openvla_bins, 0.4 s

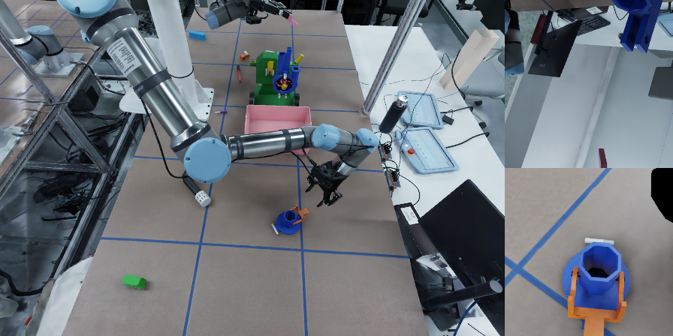R 236 115 1001, -39 67 64, -50 -73 46, 69. L 141 -619 1049, 75 60 -28, 59 -43 68, 14. Camera 1012, 0 -57 -82

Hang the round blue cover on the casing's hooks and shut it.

117 136 127 118 117 140 198 128 128 128 128 128 128 1
